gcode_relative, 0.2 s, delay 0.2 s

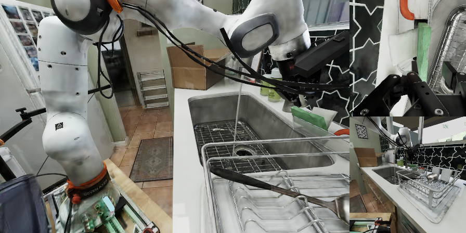R 564 -482 402, 36 -27 -89, -75 49 -45, 41. Camera -52 -550 626, 60 67 -43, 70 -70 -12

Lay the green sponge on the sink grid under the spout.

G91 G1 X8.0 Y-3.7 Z-18.3 A-0.3 B-0.7 C-0.7 S41.7
